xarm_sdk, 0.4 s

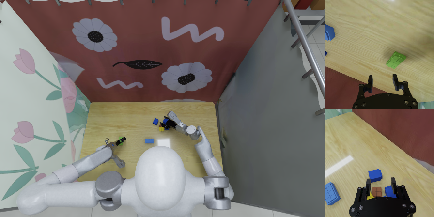R 446 -3 111, 51 70 -51, 81 -59 0, 45. L 315 298 77, 52 -14 -84, -32 89 -34, 45. Camera 13 -3 1288, 41 1 -91, 0 -100 -1
right.set_servo_cartesian([445.9, -3.4, 110.9, 179.7, -59.5, 54.4])
right.set_gripper_position(546)
left.set_servo_cartesian([315.3, 298.5, 77.1, -158.2, 24.6, -150.9])
left.set_gripper_position(541)

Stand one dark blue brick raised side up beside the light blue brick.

right.set_servo_cartesian([453.6, 45.0, 98.0, 169.1, -52.7, 76.8])
right.set_gripper_position(571)
left.set_servo_cartesian([333.0, 284.8, 86.8, -147.8, 8.7, -127.5])
left.set_gripper_position(547)
